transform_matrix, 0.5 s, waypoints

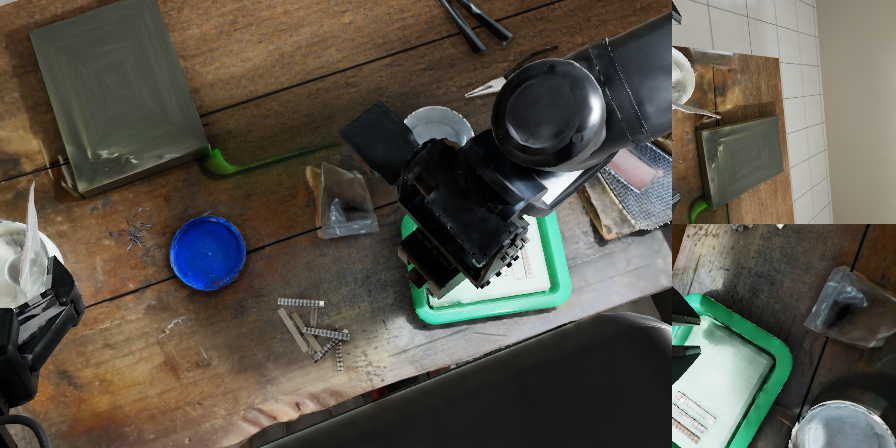R 246 -132 71, -10 -3 -99, 31 -95 0, 16. L 354 237 224, 81 -9 -58, -13 -99 -3, 107. Camera 147 20 853, 23 -9 -97, -35 -94 0
right matrix: 0.945 0.313 -0.101 0.246 0.311 -0.950 -0.034 -0.132 -0.106 0.001 -0.994 0.071; gripper: 0.016
left matrix: 0.574 -0.128 0.809 0.354 -0.098 -0.991 -0.087 0.237 0.813 -0.029 -0.582 0.224; gripper: 0.107

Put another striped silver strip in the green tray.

right matrix: 0.537 0.842 -0.053 0.239 0.838 -0.540 -0.084 -0.020 -0.100 0.001 -0.995 0.043
